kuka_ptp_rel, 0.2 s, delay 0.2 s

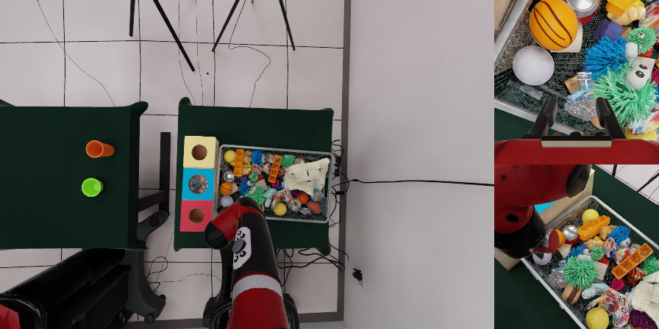R joints -3 -40 1 109 -44 19 111, 480 53 116, 14 -22 -97, 47 -85 26, 42. Camera 656 29 1036, 0 -2 -100, -2 -100 2

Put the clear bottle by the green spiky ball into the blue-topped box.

PTP_REL {A1 1.85, A2 2.80, A3 -1.32, A4 -3.35, A5 0.82, A6 3.23, A7 2.38}
GRIP(43.1)
